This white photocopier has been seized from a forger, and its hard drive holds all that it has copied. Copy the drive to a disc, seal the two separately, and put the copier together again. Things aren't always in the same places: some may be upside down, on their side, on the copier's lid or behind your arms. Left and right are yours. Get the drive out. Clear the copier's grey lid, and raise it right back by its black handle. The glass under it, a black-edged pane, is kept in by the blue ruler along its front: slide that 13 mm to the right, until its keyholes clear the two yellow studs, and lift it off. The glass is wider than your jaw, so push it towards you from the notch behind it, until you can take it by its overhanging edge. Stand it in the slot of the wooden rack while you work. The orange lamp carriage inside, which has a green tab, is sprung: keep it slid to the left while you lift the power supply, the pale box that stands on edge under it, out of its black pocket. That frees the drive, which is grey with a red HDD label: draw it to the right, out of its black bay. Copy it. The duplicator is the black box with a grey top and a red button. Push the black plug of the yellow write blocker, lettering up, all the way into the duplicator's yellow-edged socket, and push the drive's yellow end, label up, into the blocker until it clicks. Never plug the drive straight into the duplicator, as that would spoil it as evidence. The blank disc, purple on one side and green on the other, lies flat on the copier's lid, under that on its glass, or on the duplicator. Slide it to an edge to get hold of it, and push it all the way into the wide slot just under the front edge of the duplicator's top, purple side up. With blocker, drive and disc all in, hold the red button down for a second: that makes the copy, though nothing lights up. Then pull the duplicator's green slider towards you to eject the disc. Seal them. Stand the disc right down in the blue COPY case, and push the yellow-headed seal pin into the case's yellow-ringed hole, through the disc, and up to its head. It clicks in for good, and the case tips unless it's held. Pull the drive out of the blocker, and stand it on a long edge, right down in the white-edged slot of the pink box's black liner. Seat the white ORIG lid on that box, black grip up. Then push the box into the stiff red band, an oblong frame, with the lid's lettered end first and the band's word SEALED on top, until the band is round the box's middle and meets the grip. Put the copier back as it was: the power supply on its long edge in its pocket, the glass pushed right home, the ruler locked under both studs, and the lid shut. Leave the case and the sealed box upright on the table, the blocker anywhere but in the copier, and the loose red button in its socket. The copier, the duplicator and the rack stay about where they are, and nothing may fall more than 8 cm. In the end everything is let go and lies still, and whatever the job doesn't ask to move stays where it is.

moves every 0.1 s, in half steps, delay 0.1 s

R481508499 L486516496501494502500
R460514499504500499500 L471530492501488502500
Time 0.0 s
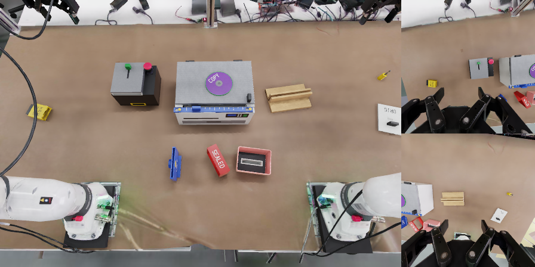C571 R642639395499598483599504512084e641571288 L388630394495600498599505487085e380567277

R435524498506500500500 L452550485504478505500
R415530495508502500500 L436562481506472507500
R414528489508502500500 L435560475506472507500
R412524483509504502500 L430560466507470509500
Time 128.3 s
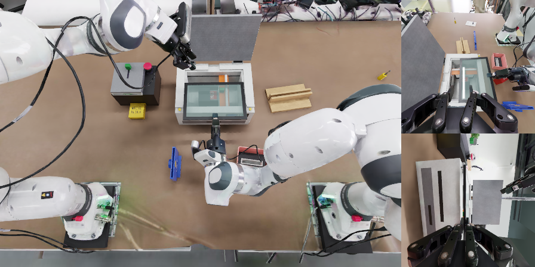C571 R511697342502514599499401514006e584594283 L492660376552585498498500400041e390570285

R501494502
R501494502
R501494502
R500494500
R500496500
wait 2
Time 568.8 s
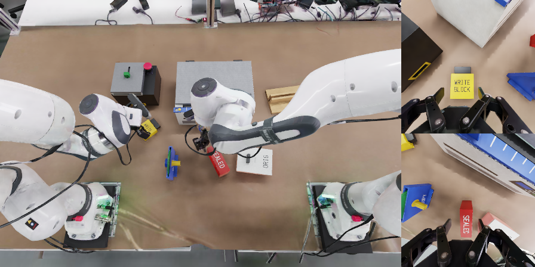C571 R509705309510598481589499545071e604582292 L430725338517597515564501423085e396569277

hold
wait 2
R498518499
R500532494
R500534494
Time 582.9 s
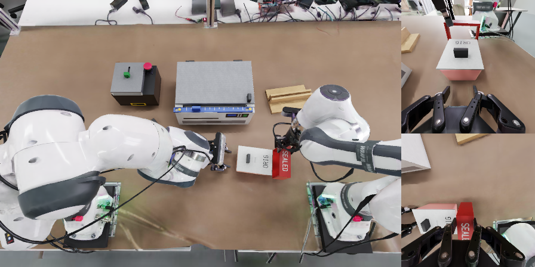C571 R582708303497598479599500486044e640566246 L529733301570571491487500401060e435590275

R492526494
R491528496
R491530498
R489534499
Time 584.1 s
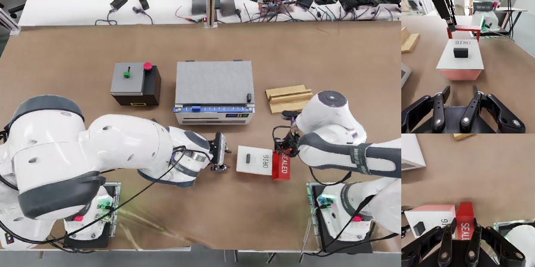C571 R583713302497598480599500486044e638566249 L529733301570571491487500401060e435590275

R487518498
R489516497
R491510498
R494504502
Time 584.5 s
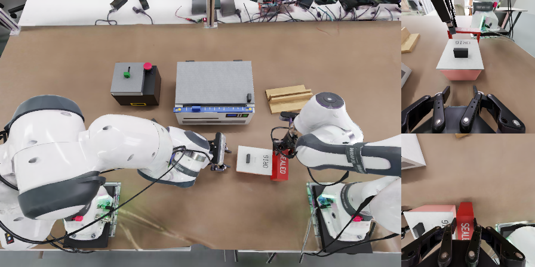C571 R582715302497598480599500486044e636566251 L529733301570571491487500401060e435590275

R497498503
R501496504
R503496503
R507496502
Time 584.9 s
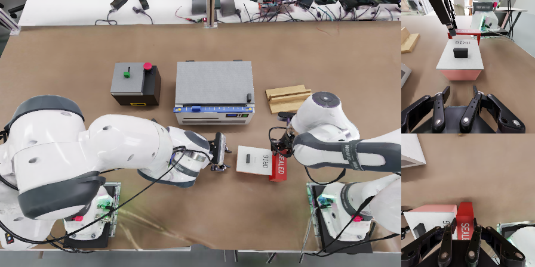C571 R580716302497598479599500486044e635566254 L529733301570571491487500401060e435590275

R507496502
R506496500
R506496500
R504496499
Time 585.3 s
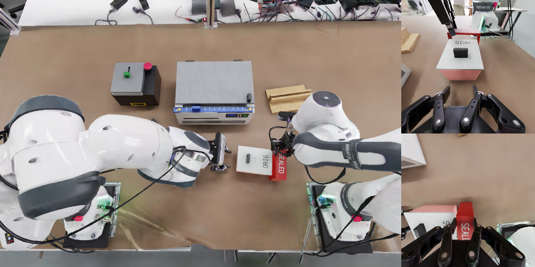C571 R580716302496598479599501486044e635566254 L529733301570571491487500401060e435590275

R504496499
R504496499
R504496499
R504496499
R504496499
R504496499
R504496499
R504498499
R504506499
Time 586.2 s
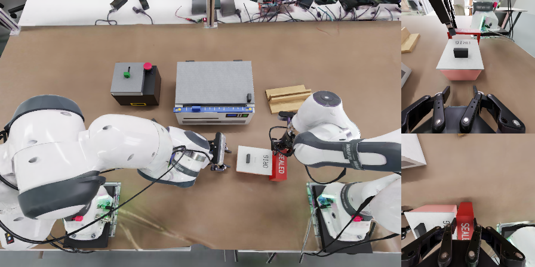C571 R580715302496598479599501486044e635566253 L529733301570571491487500401060e435590276

R504512499
R504518499
R501524502
R499522502
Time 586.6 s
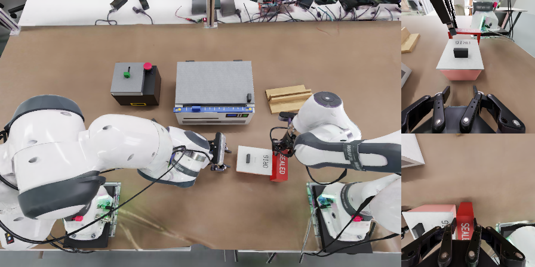C571 R581715302497598479599500486044e636566253 L529733301570571491487500401060e435590276

R497520503
R492518502
R492516502
R490516503
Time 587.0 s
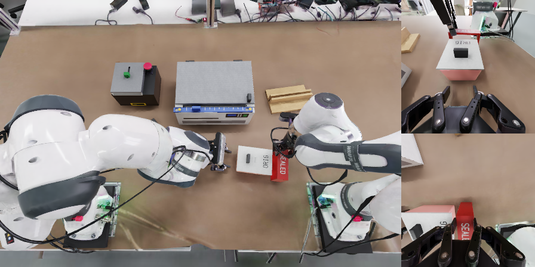C571 R582716302497598479599500486044e636566253 L529733301570571491487500401060e435590276

R492516502
R494514500
R493512498
R493510498
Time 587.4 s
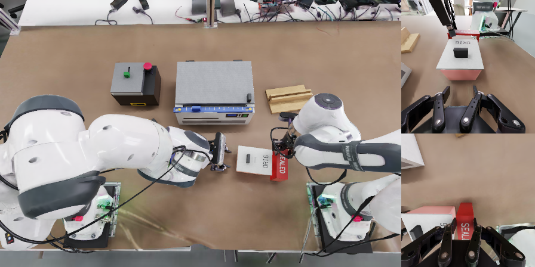C571 R582717303497598480599501486044e635566254 L529733301570571491487500401060e435590276

R493510498
R493510498 L516500499
R493510498 L532502497500502500500
R493510498 L547502497
R493510498 L556502499
R493510498 L554508501
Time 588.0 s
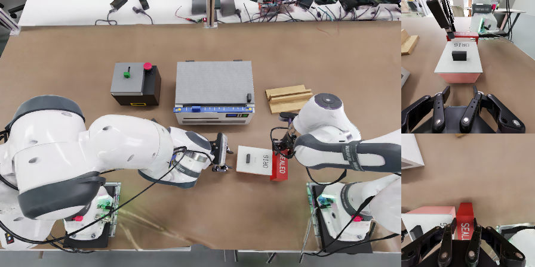C571 R582717303497598480599501486044e635566254 L531732300571570490486500401060e435590275

R493510498 L551512502499502504500
R493510498 L544514502500500506500e531528485
R493510498 L540514503498500507500e529528484
R493510498 L542512501500500506500
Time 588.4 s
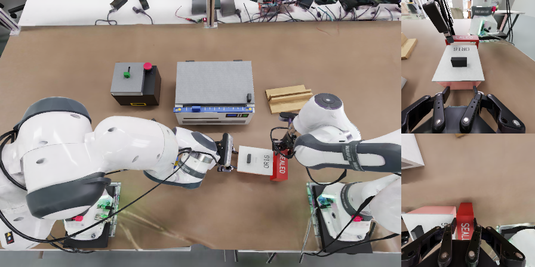C571 R582717303497598480599501486044e635566254 L537731299571569490485501401060e437592275

R493510498 L545508498
R493510498 L549508496
R493510498 L551506496
R493510498 L555506497
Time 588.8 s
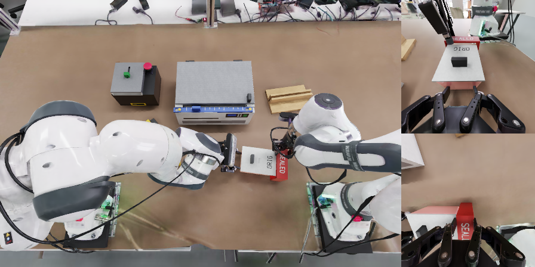C571 R582717303497598480599501486044e635566254 L540731299571569490485501401060e439594274

R493510498 L559506496
R493510498 L569506493
R493510498 L583502491
R493510498 L600498486
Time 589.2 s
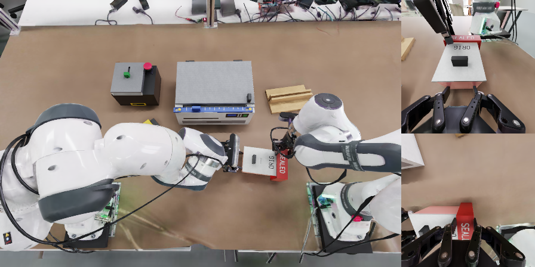C571 R582717303497598480599501486044e635566254 L542732299569572491486501401060e440596274

R493508498 L613494482
R493508496 L617490481496502493500
R493508496 L615490482496502493500
R493508496 L586502488
